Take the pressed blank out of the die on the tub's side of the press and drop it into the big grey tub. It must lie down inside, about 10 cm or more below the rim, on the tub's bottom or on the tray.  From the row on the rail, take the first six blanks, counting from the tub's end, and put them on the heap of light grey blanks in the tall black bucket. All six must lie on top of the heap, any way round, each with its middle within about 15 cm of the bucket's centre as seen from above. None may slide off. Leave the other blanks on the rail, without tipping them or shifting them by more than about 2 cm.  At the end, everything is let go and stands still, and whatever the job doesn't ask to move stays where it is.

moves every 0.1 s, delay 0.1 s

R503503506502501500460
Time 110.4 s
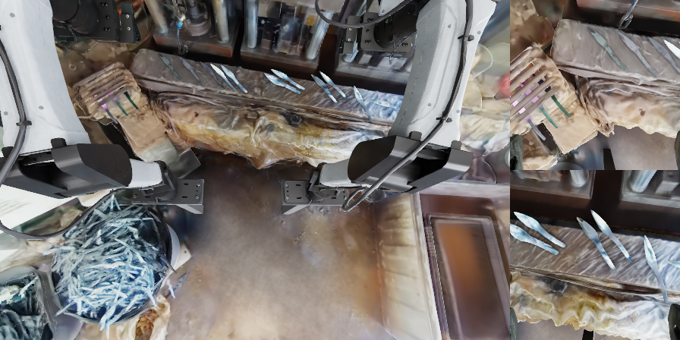C573 R569602357498589545600503498098 L432597356498587550600501502098

R507506512503501501460
R516514526507503501460
R524520538511504502477
R536529550517505502487
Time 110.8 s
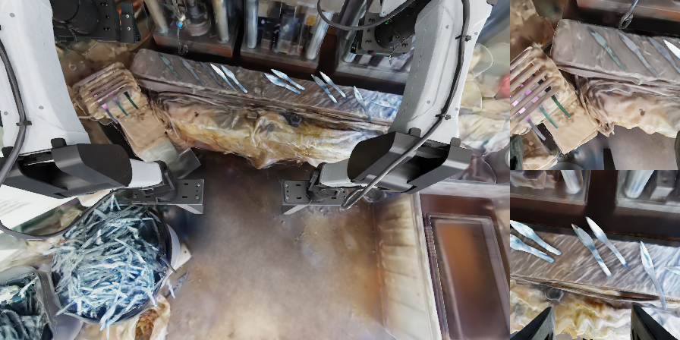C573 R573606362500588548600503494039 L432597356498587550600501502098

R544531559522505502500
R552531558527505499500
R555526556531504497500
R556522545532503494500
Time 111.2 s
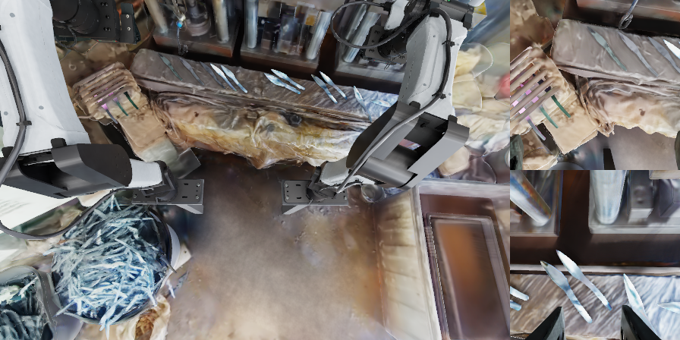C573 R589622374503580560598508484037 L432597356498587550600501502098

R556518538533503492500
R553514525533502489500
R550511516533501487500
R542504507530500486500
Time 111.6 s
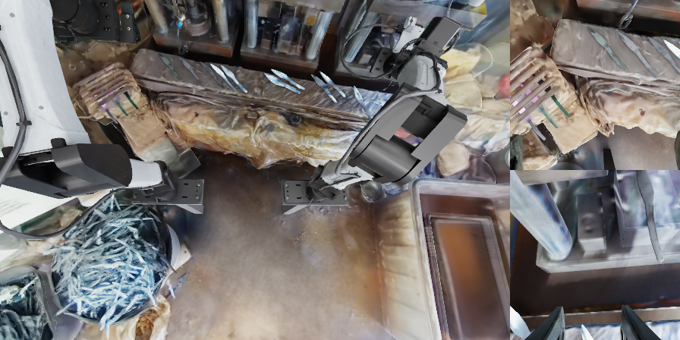C573 R606636378512563576597509477037 L432597356498587550600501502098

R534497502528499485500
R522488502523498486500
R514485503518497488500
R507482506513496490500
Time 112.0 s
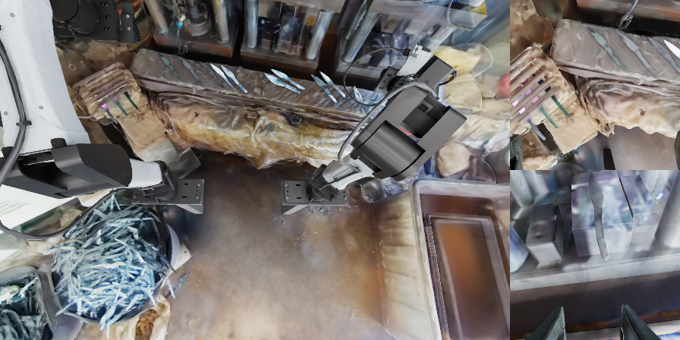C573 R616640376521546586597504474037 L432597356498587550600501502098

R502486506509496493500
R498492505505497496500
R497496503503497498500
R497499502502498499500
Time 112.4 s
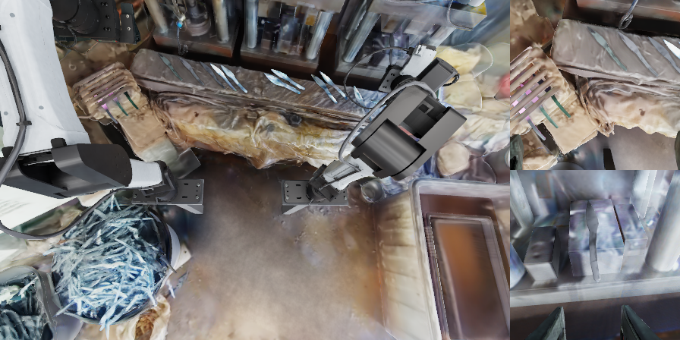C573 R617636377522539589597501476037 L432597356498587550600501502098

R497500501
R497500501
hold
hold
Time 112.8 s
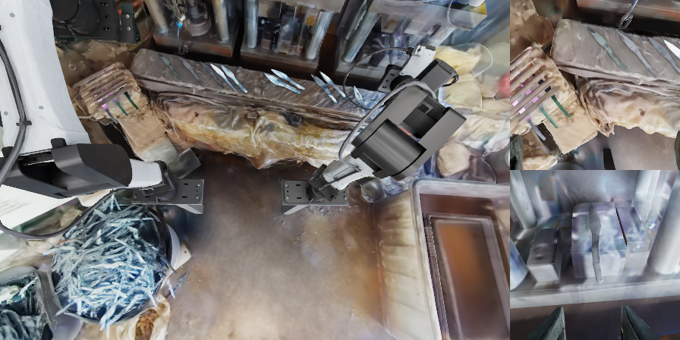C573 R616636377521538590597501477037 L432597356498587550600501502098

hold
hold
hold
R502503504
R504504508499499500500
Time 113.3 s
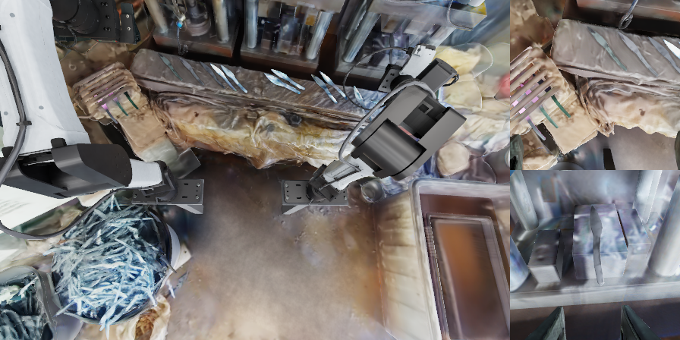C573 R616636378520538590597501478037 L432597356498587550600501502098

R508507518
R511506527501498499500
R512502535502497498500
R513501536503498497500
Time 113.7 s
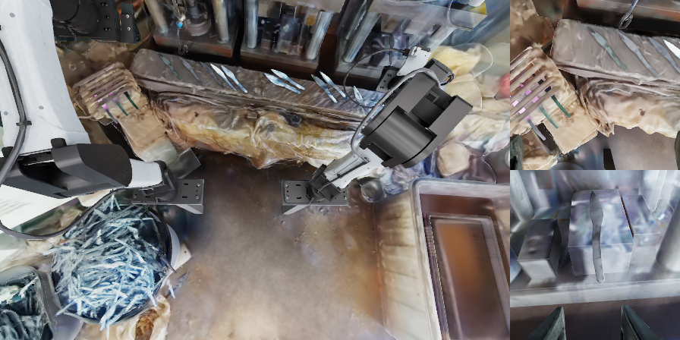C573 R618643383517542589598503480037 L432597356498587550600501502098

R511498532503499497500
R510496527503500497500
R508494520503501497500
R507492515503502497500
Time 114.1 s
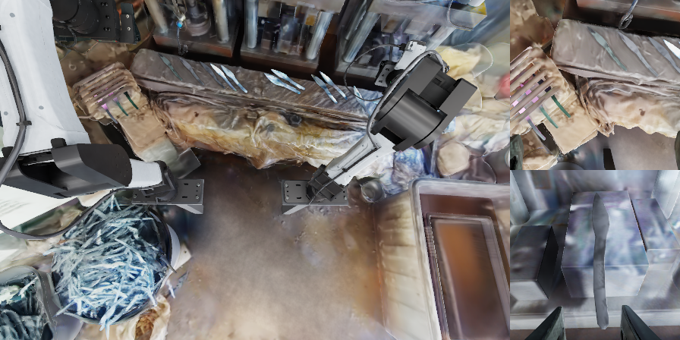C573 R620646391515541590599502483037 L432597356498587550600501502098

R506491510502502498500
R506491508502502498500
R506490507502502499500
R505492506
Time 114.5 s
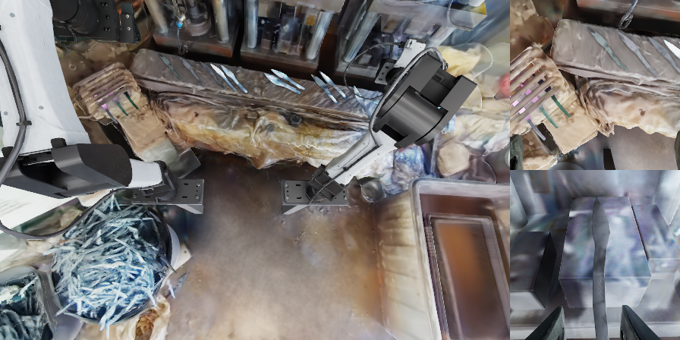C573 R620646392515540591599501483037 L432597356498587550600501502098

R505493506501502499463
R505493505501502499464
R503494504501502500486
R501496502501501500493
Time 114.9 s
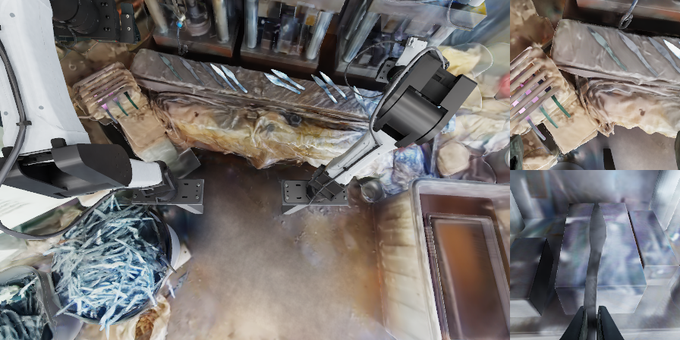C573 R621645393517539591598500482009 L432597356498587550600501502098

R501498502501500500493
R501498501501500500493
R501498501
hold
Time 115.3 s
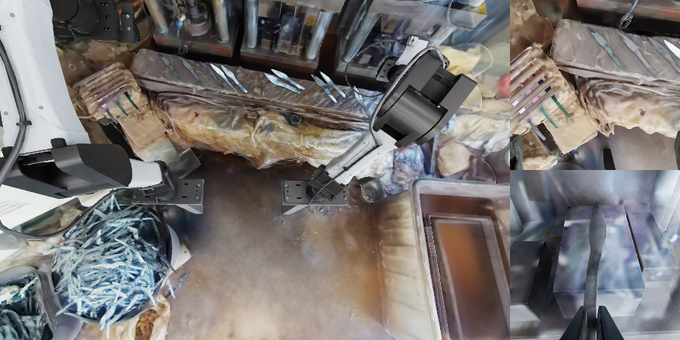C573 R621644394517539591598501481009 L432597356498587550600501502098

hold
hold
hold
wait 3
R499497498
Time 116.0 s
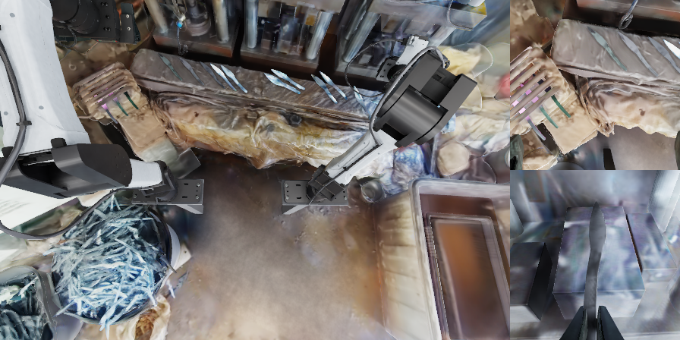C573 R621644394517538591598501481009 L432597356498587550600501502098

R499496496
R498492489
R497487482
R493481468
R490478456
R490482446498501501493
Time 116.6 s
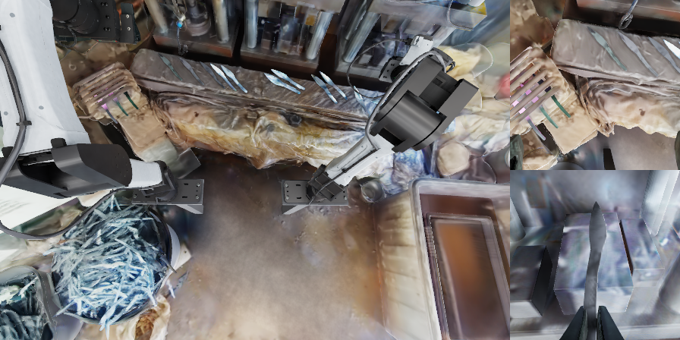C573 R622638387519536591598500480009 L432597356498587550600501502098

R491488442496502501493
R503497440494509503493
R515504440493516505493
R531509436492526506493
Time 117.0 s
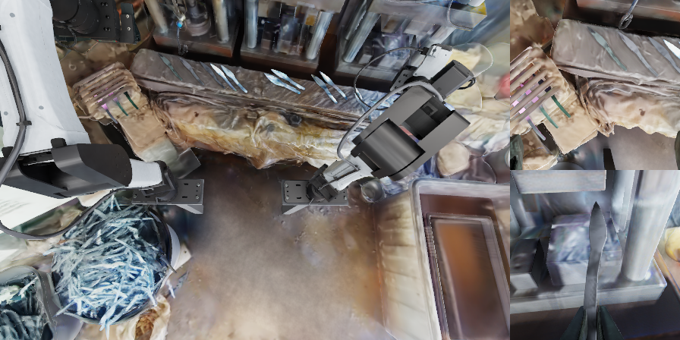C573 R626631370528536589595499470009 L432597356498587550600501502098

R542513432491533507493
R548513426492538508493
R549513422492541508493
R549513422494540507493
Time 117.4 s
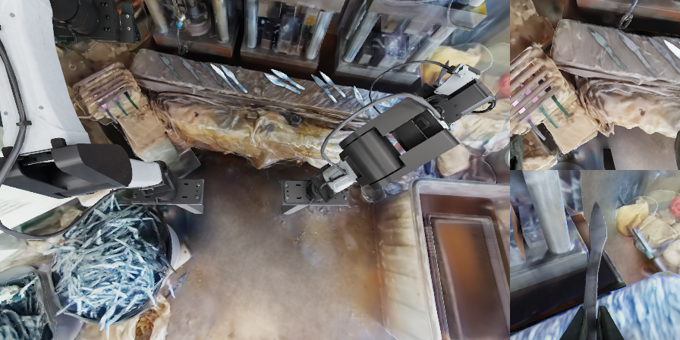C573 R642632349556542571579500438009 L432597356498587550600501502098

R550511423495539506493
R553511424497537504493
R556513425498535503493
R553516424499534502493
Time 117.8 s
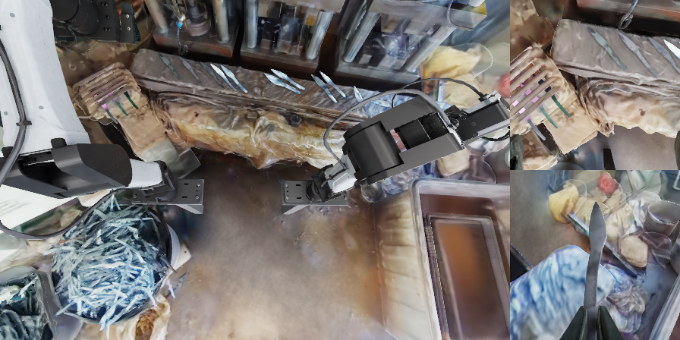C573 R660636326576548544550501413009 L432597356498587550600501502098

R550514423499533500493
R547510422499531498493
R545508422499530496493
R548512427499526496493
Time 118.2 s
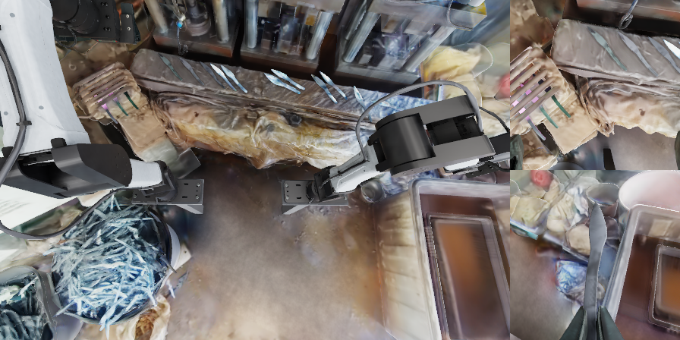C573 R676643302585551517519501402009 L432597356498587550600501502098

R551516432499523496493
R556524440499518497493
R558529445499515497493
R555537448499512497493
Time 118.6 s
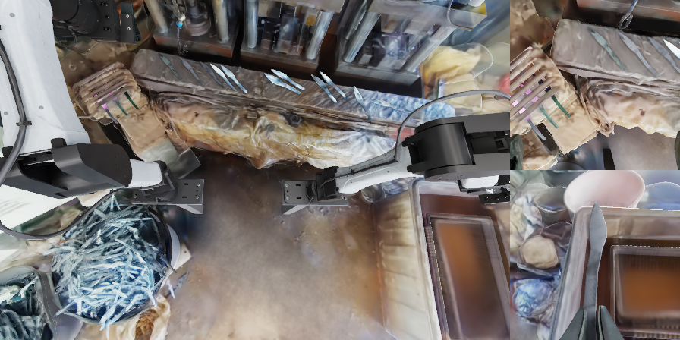C573 R695653283587550499499500400009 L432597356498587550600501502098

R551543449499511497493
R543550448499510498493
R538553448499510498493
R530557447499510498493
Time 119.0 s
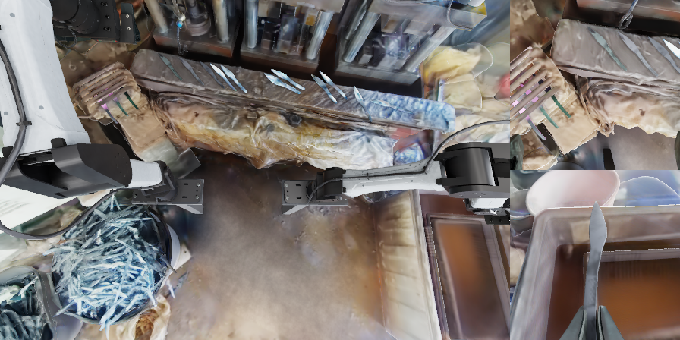C573 R711671267586549490489500401009 L432597356498587550600501502098

R525560448499510498493
R517564448499510499493
R511567448499510499493
R503563454499509499493
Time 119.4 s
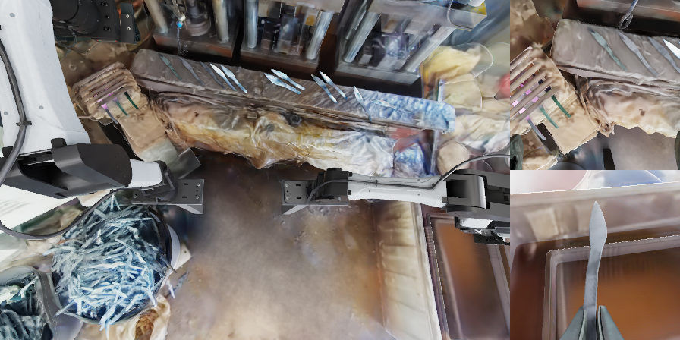C573 R719693252585549483480500402009 L432597356498587550600501502098

R499558458499508499493
R496541470499506499493
R498526478499505499493
R499509487499503498493
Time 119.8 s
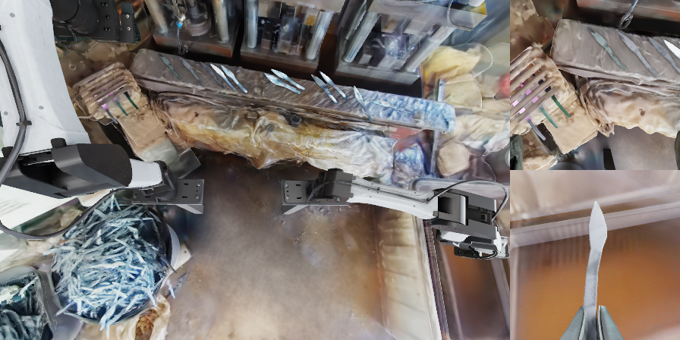C573 R718711241583550477473500404009 L432597356498587550600501502098

R501500492499502498493
R500499495
R498501496
R498502496
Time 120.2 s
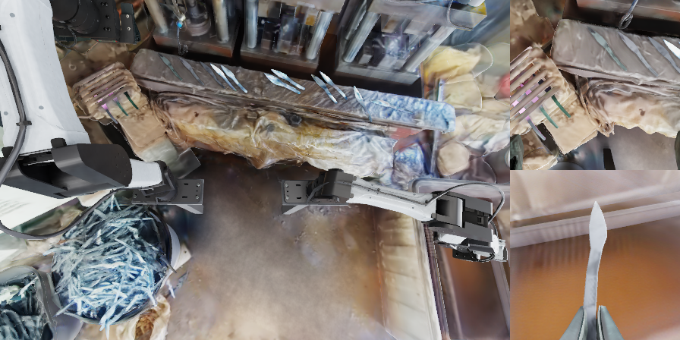C573 R719710240584548476473500404009 L432597356498587550600501502098

R498502497
R498503497
R498503498
R498503498
R498503499
R498503500
R499502500
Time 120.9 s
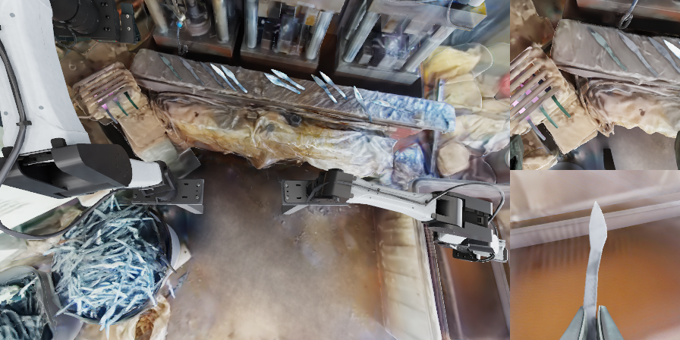C573 R719710239584548476472500404009 L432597356498587550600501502098

R499502500
hold
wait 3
R500500501500500500523
R500500500500500500523
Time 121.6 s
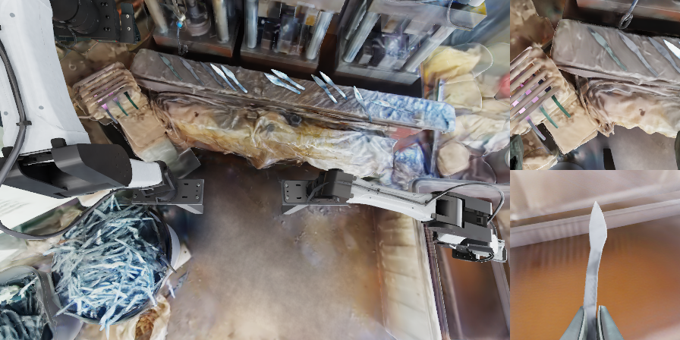C573 R718710239584548475472500404013 L432597356498587550600501502098

R500500500500500500517
hold
R499502501
R499502501
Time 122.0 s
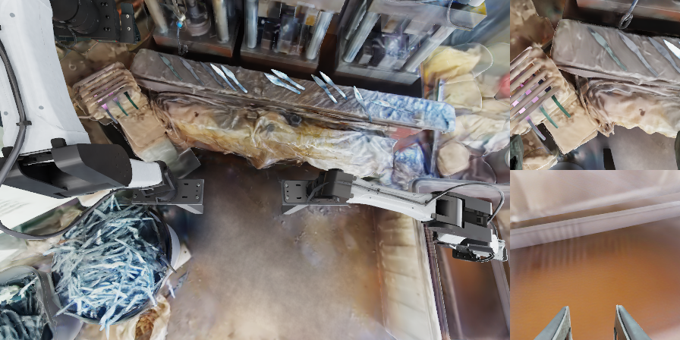C573 R719710239584548475472500404030 L432597356498587550600501502098

R499495503
R499488504500499502500
R497469511500497503500
R496448516500496503500
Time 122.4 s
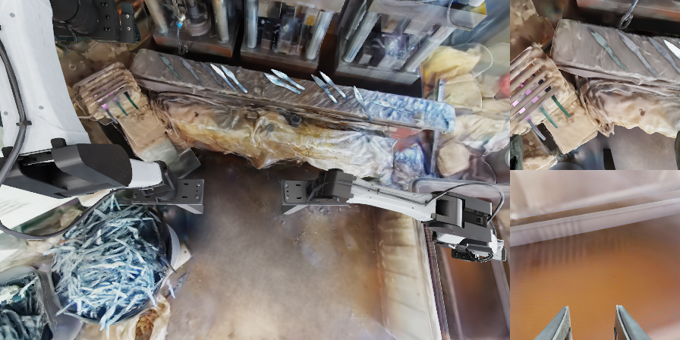C573 R716712240583551476472500404030 L432597356498587550600501502098

R496419524500493502500
R497397531500491500500
R488396537500490501500
R476407541500489503500
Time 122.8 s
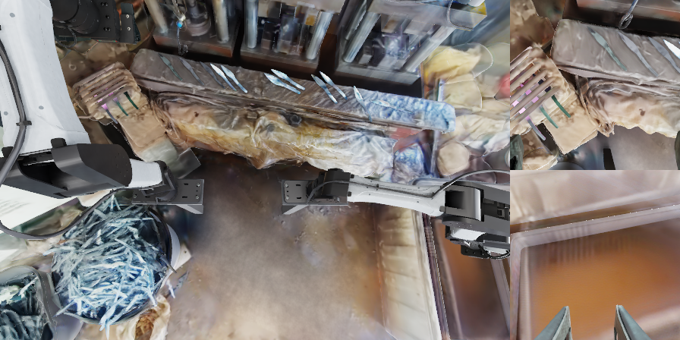C573 R713688246583552479476500403030 L432597356498587550600501502098

R465428545500487507500
R458445548500485511500
R460459552498479515505
R464465557496473517505
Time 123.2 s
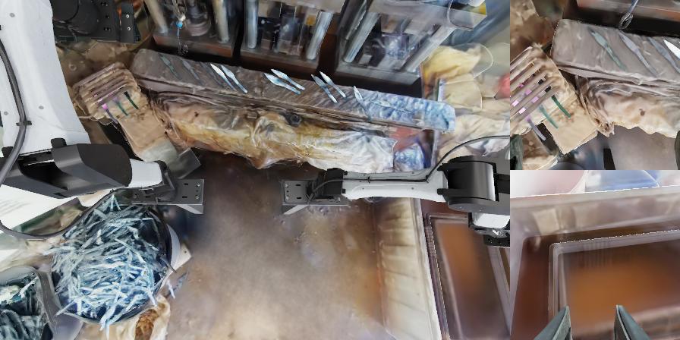C573 R703666258581557488487498401032 L432597356498587550600501502098

R467471563494466519500
R465477568493460521500
R460474571493456521500
R456467571494453519500
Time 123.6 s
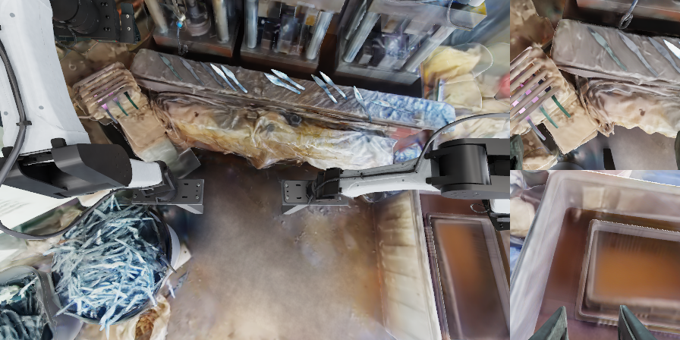C573 R696659275571570508520492402034 L432597356498587550600501502098

R446458571497452517500
R438453570499452515500
R432455569500452514500
R429458568500453513500
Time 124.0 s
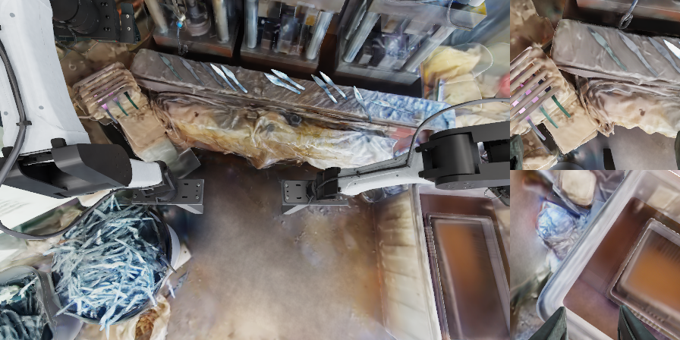C573 R684647293553579531560492420034 L432597356498587550600501502098

R433468567498453511500
R437476566496453509500
R442486564494452507500
R447492562492452505500
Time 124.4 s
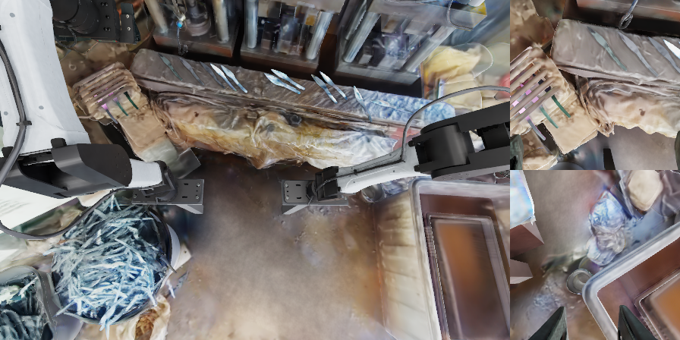C573 R671639312530584544589492454034 L432597356498587550600501502098

R449499558491452505500
R449506554490453506500
R447510547490453506500
R446508542489453506500
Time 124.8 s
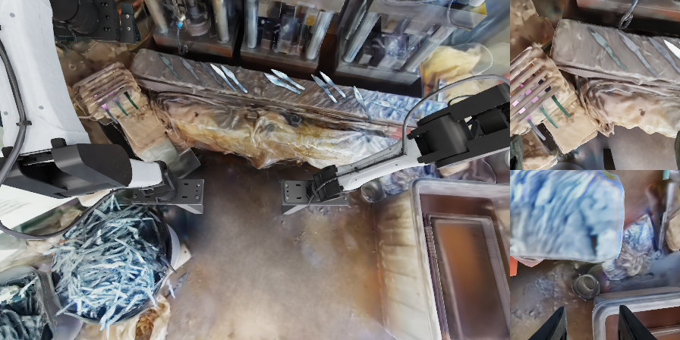C573 R661639332511589545599488500034 L432597356498587550600501502098

R444505537490453505500
R443503535490453505500
R440502530491453506500
R439501527491453507500
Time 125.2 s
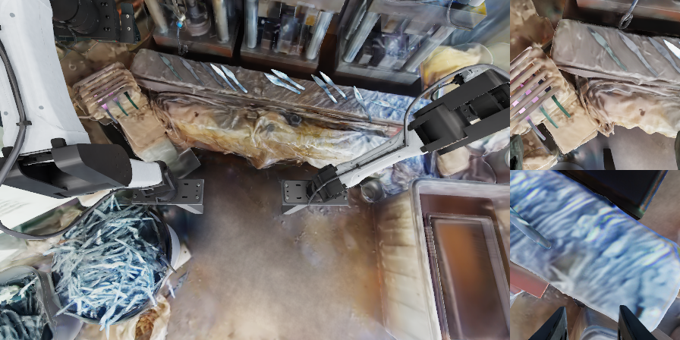C573 R649641346494593537588488546034 L432597356498587550600501502098

R442501520492456508500
R444500514492460508500
R453499505493469508500
R460497498494477508500
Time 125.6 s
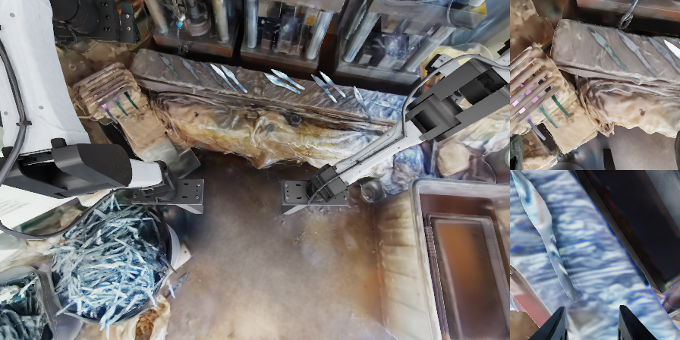C573 R637642356481595526563491577034 L432597356498587550600501502098

R471497493495486508500
R477497491496491508500
R480497491496495508500
R480497491496496508500
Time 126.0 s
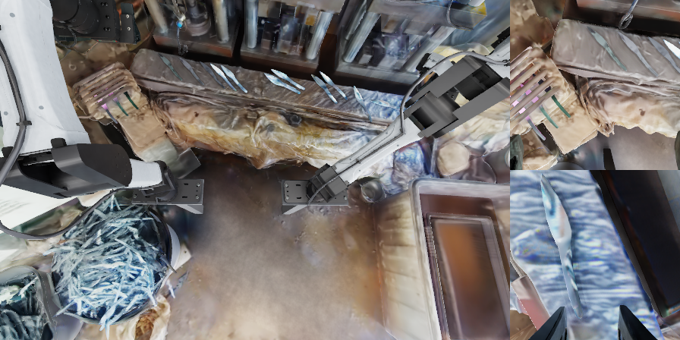C573 R635642356479595523555492583034 L432597356498587550600501502098

R481497492497497508500
R481497492497497508500
R483497493497498507500
R485497495498498506500
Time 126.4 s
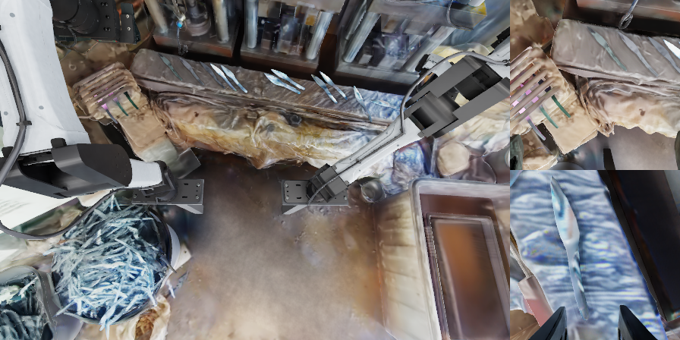C573 R633642355476595521554495584034 L432597356498587550600501502098

R489497497498499505500
R492498499499500504500
R496498500
R497500500
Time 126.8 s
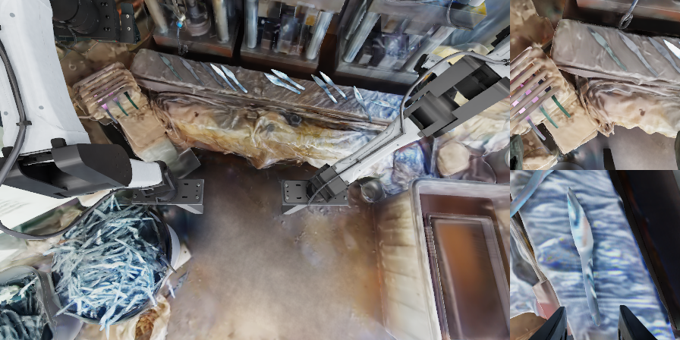C573 R630641354473594519553498585034 L432597356498587550600501502098

R498501500
hold
hold
hold
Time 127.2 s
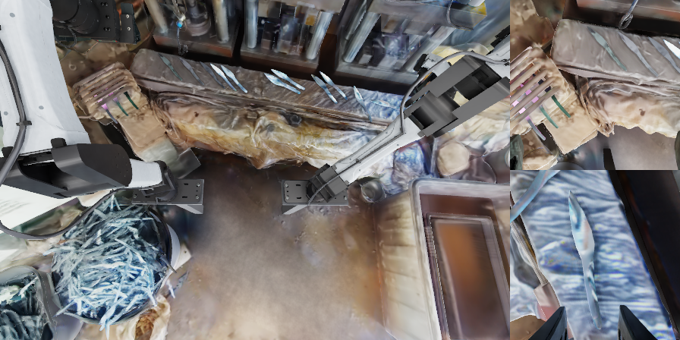C573 R630641354472594519553499585034 L432597356498587550600501502098

hold
R498505499
R497510499
R494520500
R495526503
R499526506503500495500
R504521509505500492500
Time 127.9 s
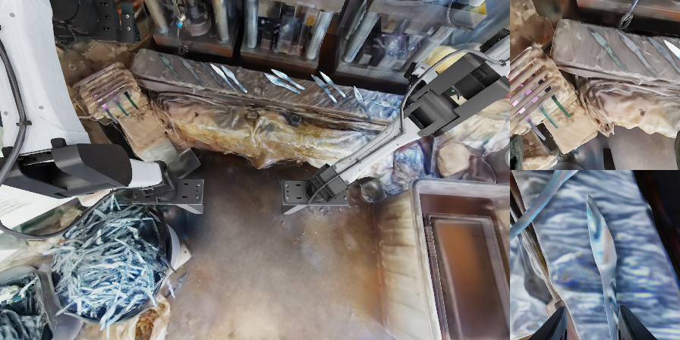C573 R625651352464592513552508585034 L432597356498587550600501502098

R509514509507501491500
R511509510507501490500
R512505509507501490500
R511507508505501491500
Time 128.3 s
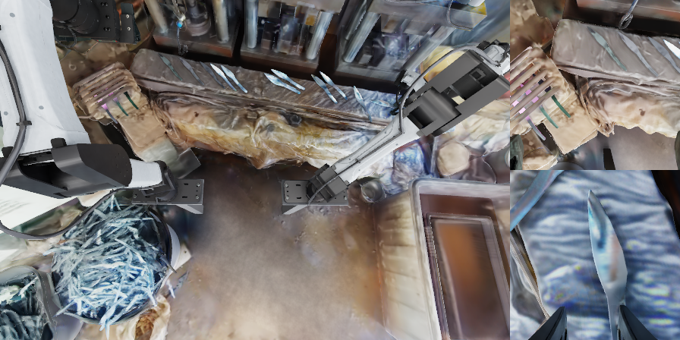C573 R624656352465593515552506585034 L432597356498587550600501502098

R511509507504501492500
R511510507504500493500
R511510506503500493500
R511509506503500493500
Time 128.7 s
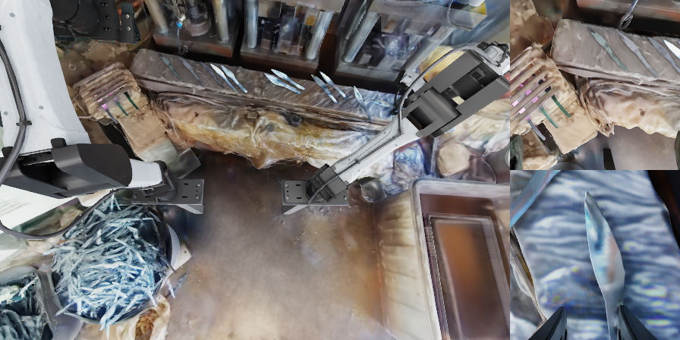C573 R624656353466593517553504585034 L432597356498587550600501502098

R512509505502500493500
R511509505502500493500
R511509505502500493500
R512509505502500493500
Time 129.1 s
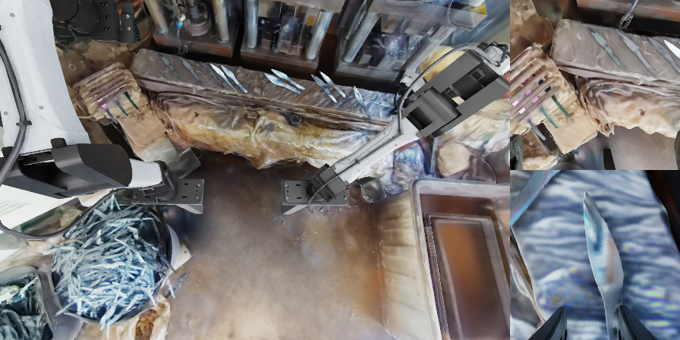C573 R624656353467593518553503585034 L432597356498587550600501502098

R512509505502500494500
R512509505502500494500
R511509505502500494500
R512509505502500494500
R511509505502500494500
R512509505502500494500
R512509505502500494500
R512501505501500494500
R512492505501500494500
R511493505501500494500
R511493504501500494500
R508496503501500496500
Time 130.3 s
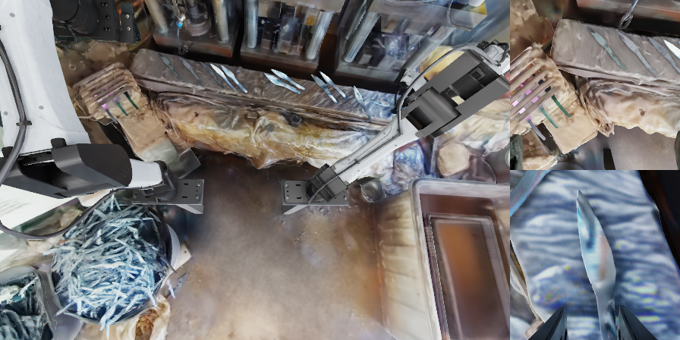C573 R625656354469593518553501585034 L432597356498587550600501502098

R507497502501500496500
R507499502501500497500
R506501502501500497500
R506503502501500497500
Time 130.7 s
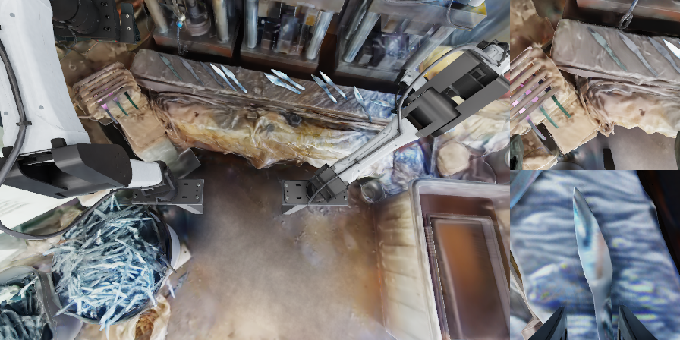C573 R626656354470593519553500585034 L432597356498587550600501502098

R505506501
R504507500
R504507500
R505505501
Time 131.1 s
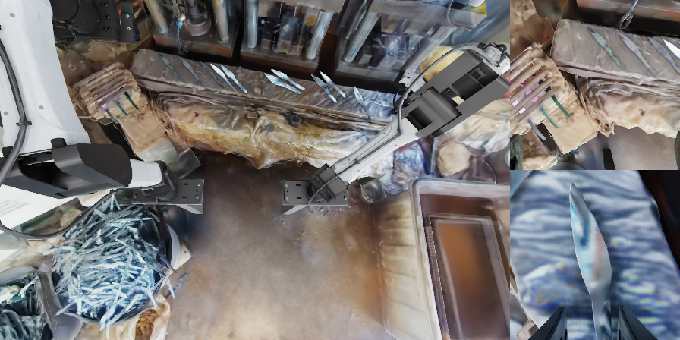C573 R626657354470593519553500585034 L432597356498587550600501502098

R505506501
R505506501
R504506501
R504506501
R504506501
R504506501
R504506501
R504506501
R504506501
R505506501
R505506501
R504506501
R505506501
R505506501
R504506501500500498466
R504506501500500498466
R506506503501500497487
